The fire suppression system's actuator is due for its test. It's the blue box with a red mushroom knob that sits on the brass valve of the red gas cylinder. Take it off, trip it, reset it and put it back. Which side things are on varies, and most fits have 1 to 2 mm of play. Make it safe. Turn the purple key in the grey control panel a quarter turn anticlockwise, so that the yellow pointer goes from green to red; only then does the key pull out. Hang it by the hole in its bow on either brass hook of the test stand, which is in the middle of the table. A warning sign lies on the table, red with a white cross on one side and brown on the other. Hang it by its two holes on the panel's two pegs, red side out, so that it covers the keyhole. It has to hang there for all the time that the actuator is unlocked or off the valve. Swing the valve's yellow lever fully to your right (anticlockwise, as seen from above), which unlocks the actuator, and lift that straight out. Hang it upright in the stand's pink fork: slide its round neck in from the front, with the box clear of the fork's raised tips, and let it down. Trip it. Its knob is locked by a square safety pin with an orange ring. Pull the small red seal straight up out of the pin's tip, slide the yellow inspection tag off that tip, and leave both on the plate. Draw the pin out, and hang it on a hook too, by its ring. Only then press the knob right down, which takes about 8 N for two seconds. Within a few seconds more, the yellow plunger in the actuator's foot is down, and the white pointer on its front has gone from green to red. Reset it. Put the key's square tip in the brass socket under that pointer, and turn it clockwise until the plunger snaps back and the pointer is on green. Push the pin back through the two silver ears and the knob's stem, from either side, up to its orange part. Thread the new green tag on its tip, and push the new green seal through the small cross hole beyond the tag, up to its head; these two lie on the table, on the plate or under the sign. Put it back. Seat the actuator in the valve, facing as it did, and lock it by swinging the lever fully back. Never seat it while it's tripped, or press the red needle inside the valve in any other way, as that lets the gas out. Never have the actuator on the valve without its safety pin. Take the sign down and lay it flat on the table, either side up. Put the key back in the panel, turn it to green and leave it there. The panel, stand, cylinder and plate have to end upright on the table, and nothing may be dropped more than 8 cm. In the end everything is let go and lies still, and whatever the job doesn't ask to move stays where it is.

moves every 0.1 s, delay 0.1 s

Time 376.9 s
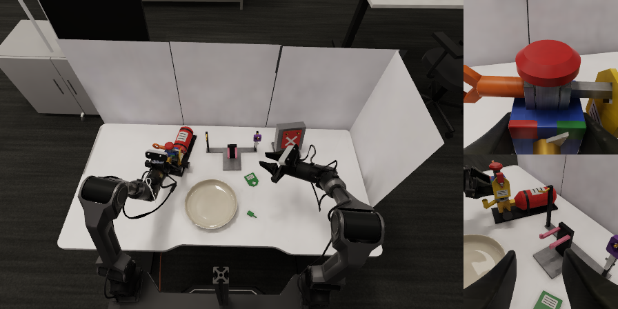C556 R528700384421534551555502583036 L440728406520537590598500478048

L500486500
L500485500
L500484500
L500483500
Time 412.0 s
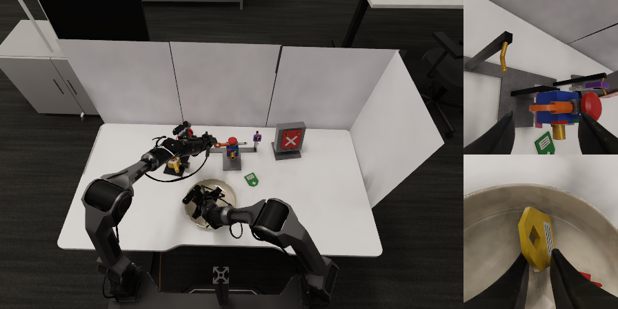C556 R473749370477573564568466565016 L481710407556560556572431502049

R496489506502501503500
R497489505502501502500
R498491504
R501483500
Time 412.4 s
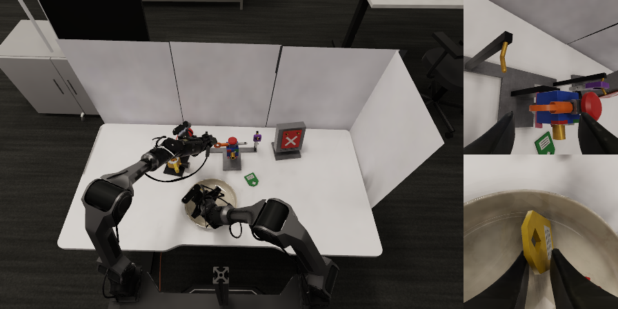C556 R472748370476573564569466564016 L481710407556560556572431502049

R504476495
R512471500494500504510
R519472504487499507510
R526479514483498514519
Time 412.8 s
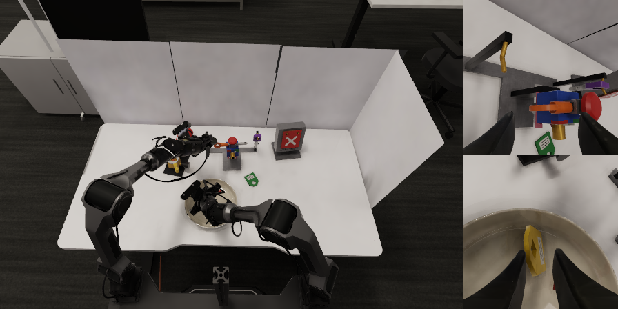C556 R472738371473572564570470565023 L481710407556560556572431502049

R530485522482499519514
R528489524487501522520
R525490523493503523513
R523489521496506522518
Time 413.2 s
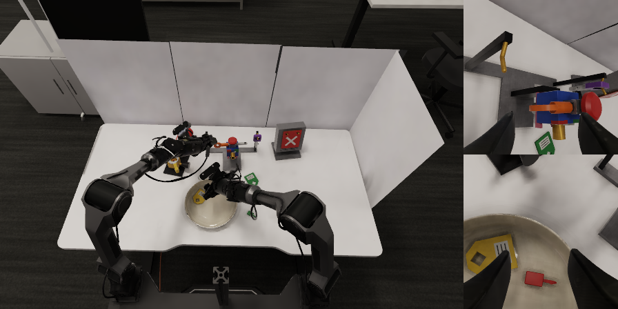C556 R483732379459575553575495566048 L481710407556560556572431502049

R514493511501505515513
R512493510504507514507
R509496507505507509500
R515494513508514510508
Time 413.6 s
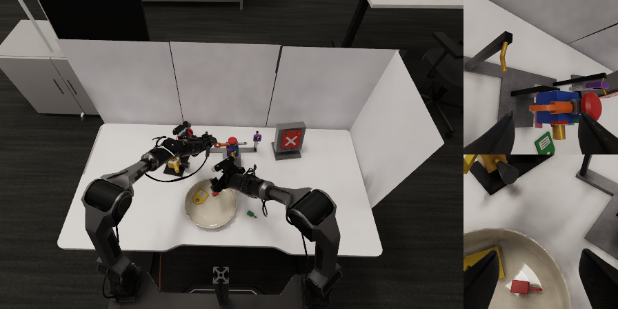C556 R487729383450567554578509561064 L481710407556560556572431502049

R523491520511519510508
R528488525514526508505
R529486527517530505500
R529485529518534501500
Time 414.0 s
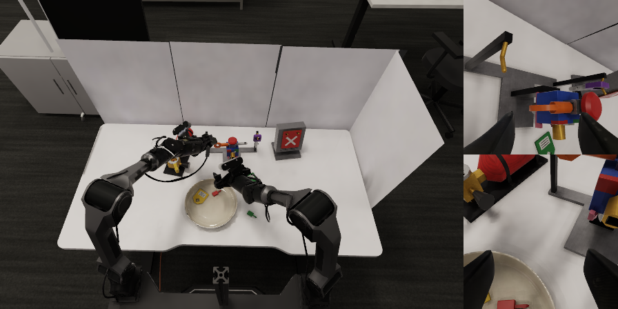C556 R493726389456555571588512545072 L481710407556560556572431502049

R528488528517537497500
R524493526513534495500
R521494523510530494500
R515498514506519495500
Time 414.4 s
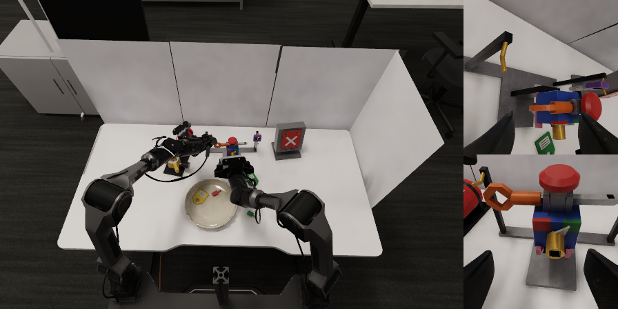C556 R500721398487540590599505512072 L481710407556560556572431502049

R510502506503510496500
R506505501501504497500
R503506500500502497500
R502506500500502497500
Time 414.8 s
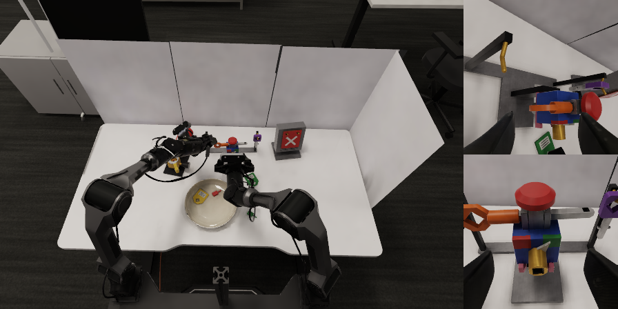C556 R503719400498537593600503501072 L481710407556560556572431502049

R502506500
R502505499
R501503499
hold
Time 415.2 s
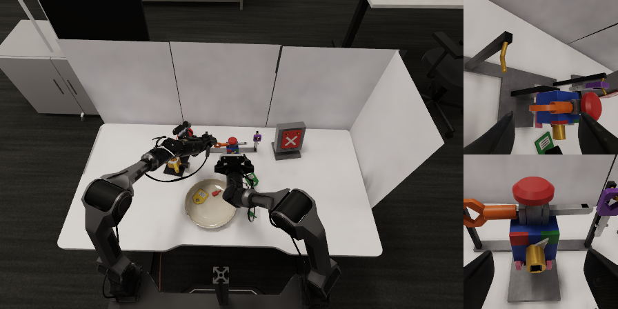C556 R503721400500537593600501500072 L481710407556560556572431502049

hold
hold
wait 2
R500503508500499500500
R499506515500498501500
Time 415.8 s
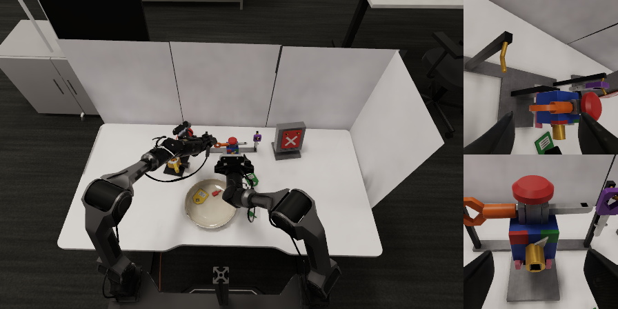C556 R503721400500537593600501500072 L481710407556560556572431502049

R497509520500497501500
R497509521499496501500
R497507516499496501500
R497506513499497501500
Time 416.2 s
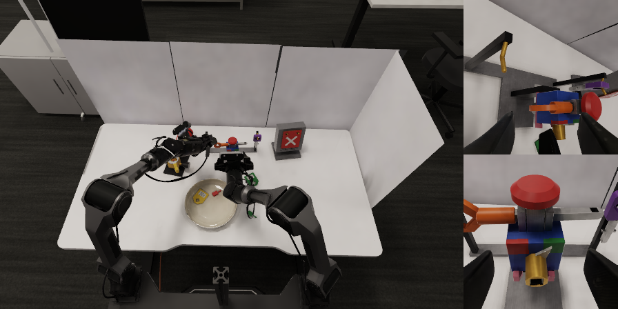C556 R503724405499537593600500502072 L481710407556560556572431502049

R497505512499497501500
R497505511
R498504510
R498504509
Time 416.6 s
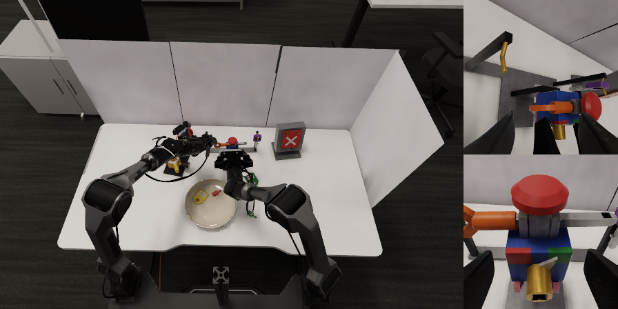C556 R502725409497537593600500504072 L481710407556560556572431502049

R498504509
R499504510
R499503508
R500502505
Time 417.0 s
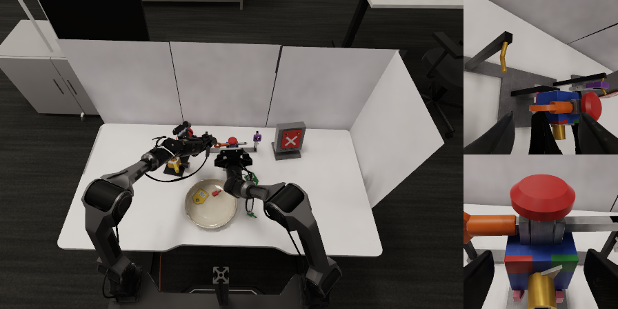C556 R502726411496537593600500504072 L481710407556560556572431502049

R500501503
R499501502
R499501502
R499500502
R500500502
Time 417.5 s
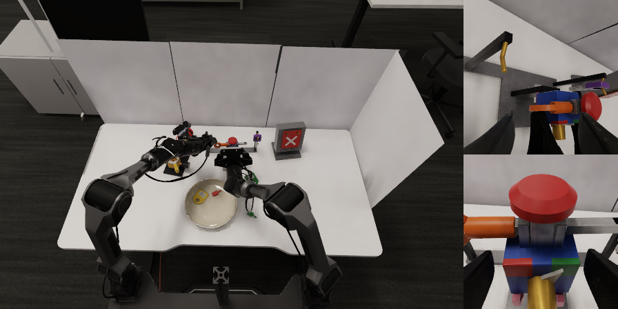C556 R501727412496537593600500504072 L481710407556560556572431502049

hold
hold
R500499500500500501467
R500499500501500501467
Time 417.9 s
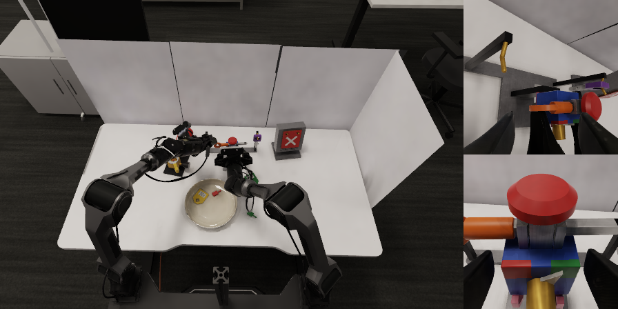C556 R502727412495538592600501505066 L481710407556560556572431502049

R500500500501500501480
R500500500500500500492
R500500500500500500492
R500499500500500499492
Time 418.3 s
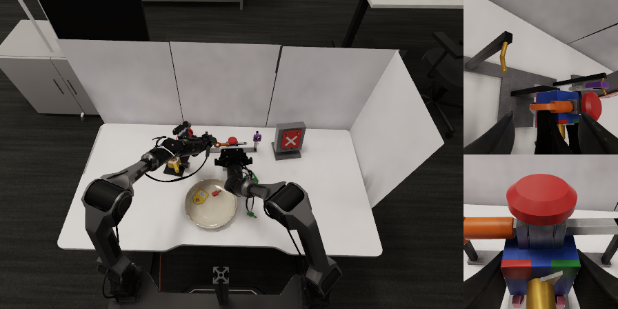C556 R501727412495538593600502505048 L481710407556560556572431502049

hold
hold
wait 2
L504505504500499500495
L507509507500497500495
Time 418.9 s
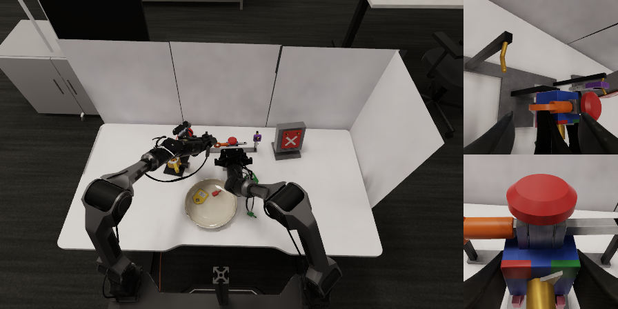C556 R501727412495538592600501505048 L481710407556560557572431502047

L508510508500497500500
L509511508500497500500
L508510507
L508509507500497500500
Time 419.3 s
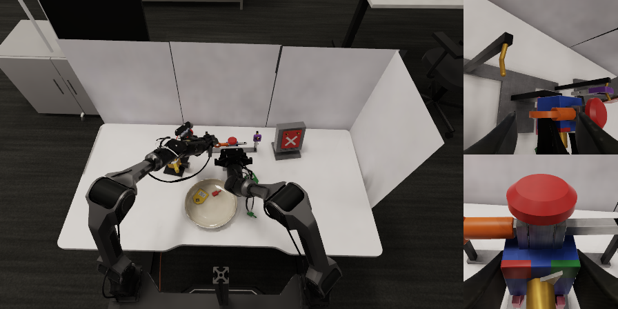C556 R501727412495538592600501505048 L482713409554560558573431503044

L507508506
L507508506
L507508506
L507508507
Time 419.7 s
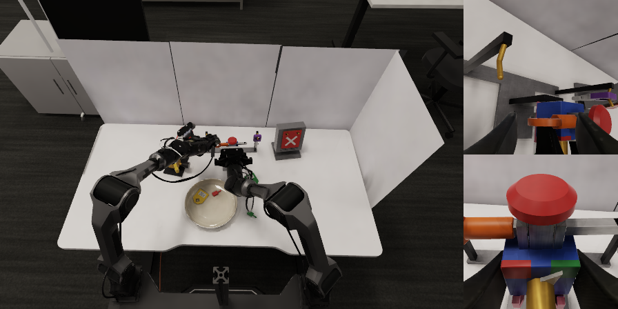C556 R501727412495538592600501505048 L484715411553560560572431505044

L506506505
L504504503
L503503501
L503503501
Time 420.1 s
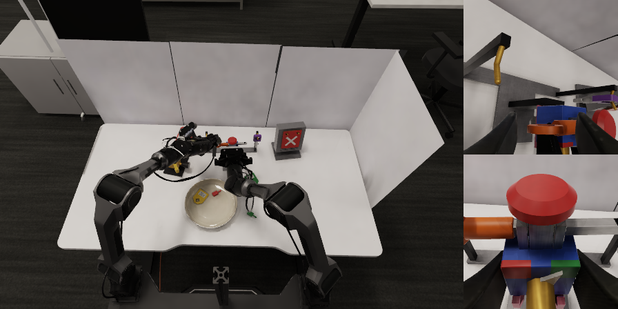C556 R501727412495538592600501505048 L485716412553560560572431505044

L503503501
L503503501
L502503500
hold
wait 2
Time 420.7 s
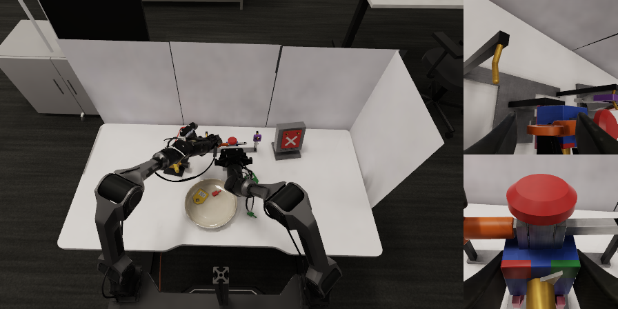C556 R501727412495538592600501505048 L485716412553560560573432505044

hold
L500500500500500500479
L500500500500500500479
L500500500500500500489
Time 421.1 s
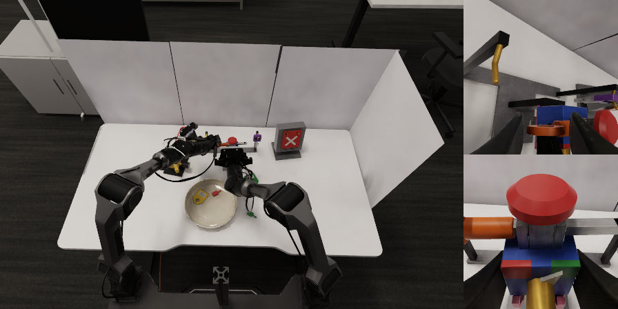C556 R501727412495538592600501505048 L485716412553560560573431505031

L500500500500500500494
L500500500500500500494
L500500500500500500494
L500500500500500500504
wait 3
L498501500500501496500
L496502501499501493500
L493503500499501493500
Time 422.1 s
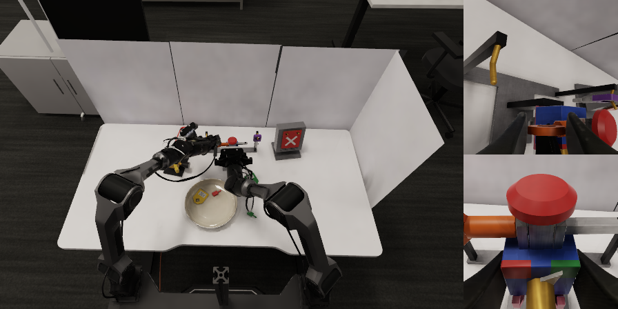C556 R501727412495538592600501505048 L486716413554559560572430504029

L491501499499501493500
L491500499499501495500
L489499500
L487499499
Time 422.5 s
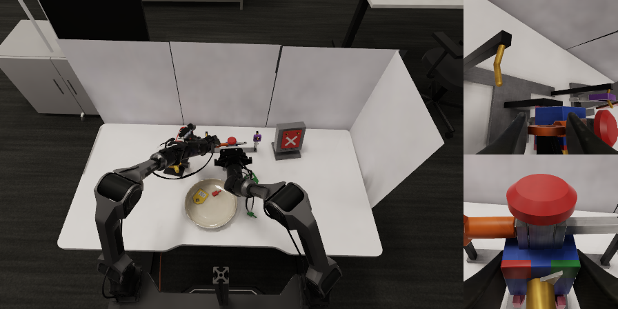C556 R501727412495538592600499506048 L485717413558556559568427502029

L486499499
R502501500 L483499499
R502501500 L481499499
R503501501 L480499499
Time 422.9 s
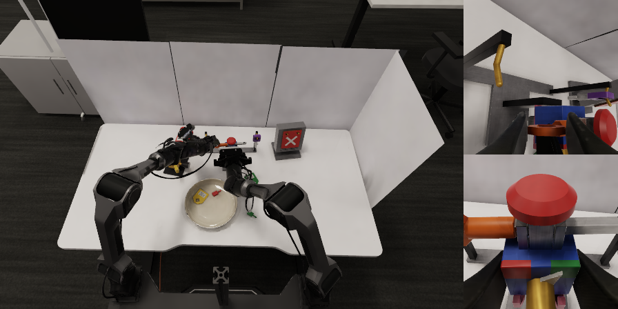C556 R500727412494538592600499506048 L484717412560556558567426502029

R504501501 L479499500
R505501502 L500500500500500500500
R506501502 L500500500
R506501502
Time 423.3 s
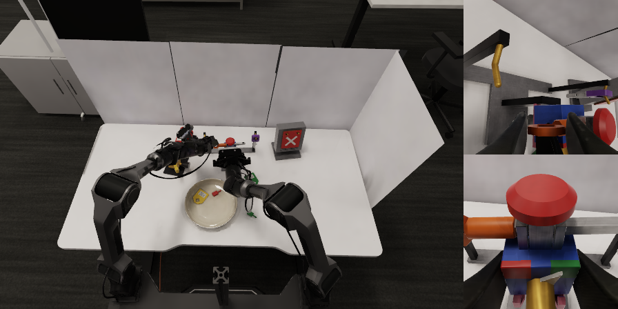C556 R500727411493538592600500507048 L484717412561555557567426501029

R505500502 L497500500
R504500502 L497500500
R504500502 L497500500
R504500502 L497498500499499502500
R503500502 L497496499499499505500
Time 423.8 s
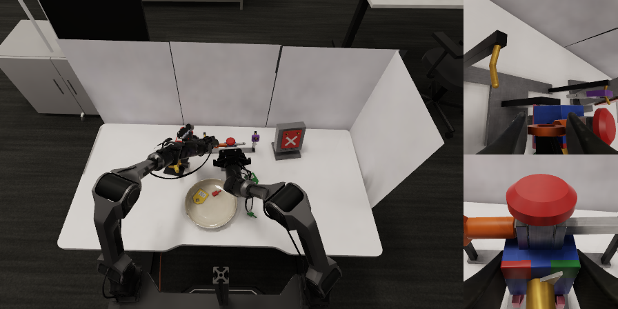C556 R500727411493538592600501507048 L484717412560556557567426501029

R503500501 L494496500499499505500
R503500501 L491497500500500504500
R502500501 L490498500
L493498500
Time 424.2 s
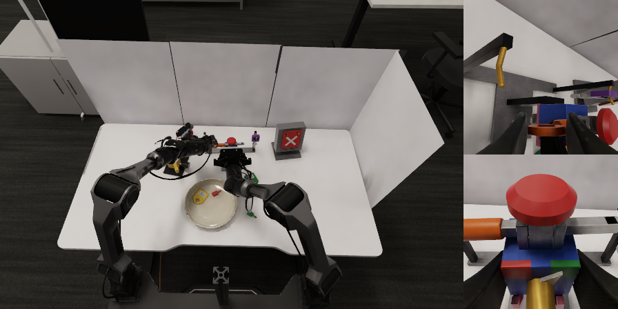C556 R500727412494538592600504505048 L482717412558559557570428503029

R500500500501499497490 L493498499
L492498498501500501500
R498500499 L491498498
R498500499 L490498498
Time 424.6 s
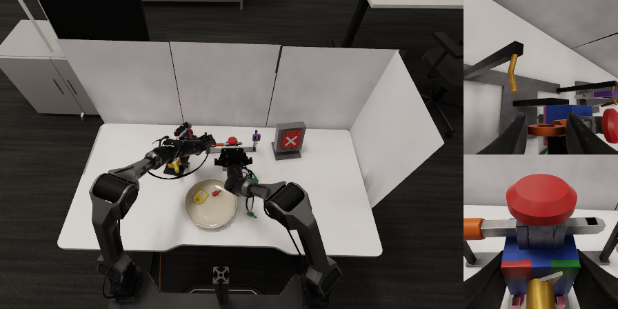C556 R501727412495538592600503504048 L480717412557559557570429503029

R498500499 L490498498
R498500499 L491498498
R498500499 L491498498
L490498498500499500500
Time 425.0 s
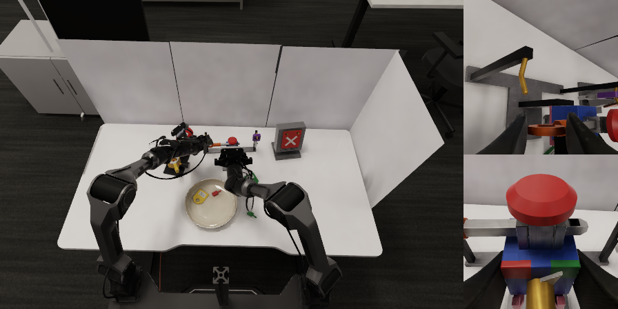C556 R501727412495538592600502505048 L478717412557559557570429503029

L490497498
L490497498
L490497498
L491497498
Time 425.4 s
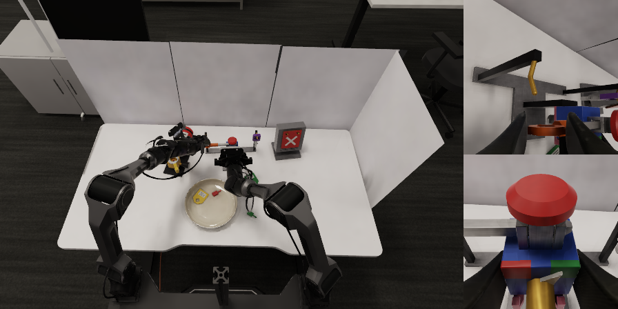C556 R501727412495538593600502505048 L475716412556559558571429504029

L491497498
L490497498
L490497499
L490497499
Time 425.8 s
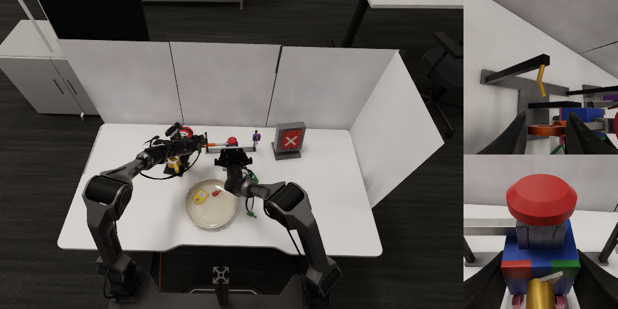C556 R501727412495537593600501505048 L472716412556559558571429504029

L491497498500499500500
L491497498
L491497498
L490497498
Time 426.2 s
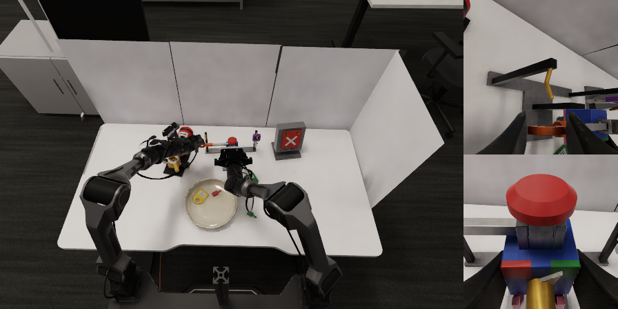C556 R501727412495537593600501505048 L469716412556559558571429504029

L491497498
L491496498
L492496497
L494497496
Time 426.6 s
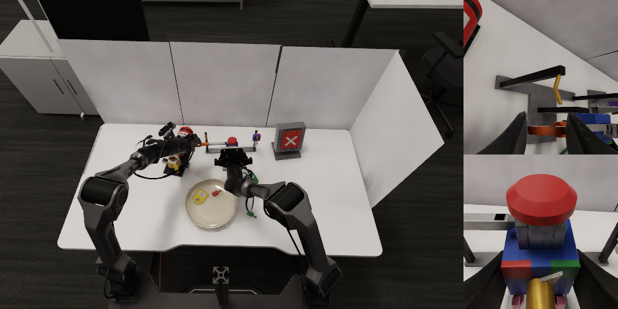C556 R501727412495537593600501505048 L466716413554559559571430506029

L498498495
L501498495
L503498496
L504497496
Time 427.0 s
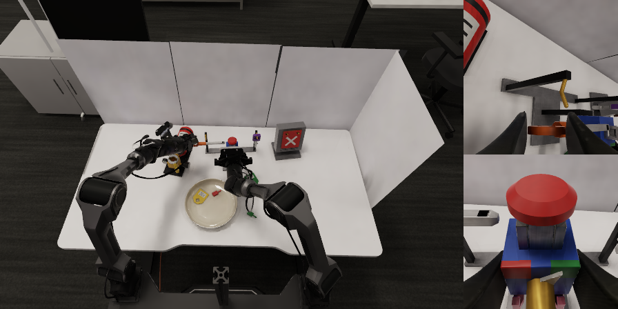C556 R501727412495537593600501505048 L463716413554559560571430506029

L503498496
L502499497
hold
hold
